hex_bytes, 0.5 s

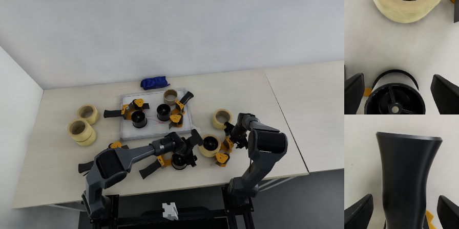R 300 969 397, -1 100 -2, 55 -1 -83, 73. L 57 913 310, 23 97 13, 48 0 -88, 74. Camera 1001, -2 87 50, 100 2 0

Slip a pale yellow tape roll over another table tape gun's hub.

7FD7FF6928058087F549157F7AA73980D7677EF438
